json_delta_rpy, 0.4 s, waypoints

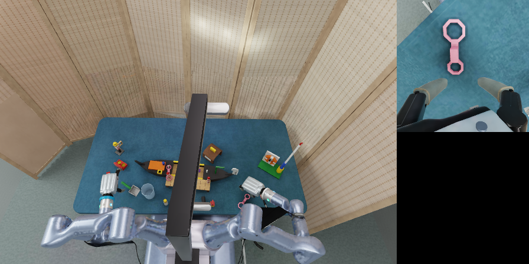R 251 -326 80, 0 0 -100, 61 79 0, 40, tips 3 68 132, 5 130 140, -7 87 84, -25 86 81, -44 91 80. L 274 377 172, 46 -27 -85, 89 20 42, 98, tips -2 38 136, -2 153 144, 11 83 87, 29 83 82, 48 89 80. Camera -164 -31 1333, 55 0 -83, 2 -100 2

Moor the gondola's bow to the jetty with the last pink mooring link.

{"right": {"position": {"x": -8.0, "y": -8.6, "z": -9.7}, "rotation": {"roll": 0.1, "pitch": -0.1, "yaw": 0.0}, "grip": 0.39}, "left": {"thumb": {"thumb_x": 0.1, "thumb_y": -0.2, "thumb_z": -0.1}, "index": {"index_x": 0.0, "index_y": -0.1, "index_z": 0.0}}}
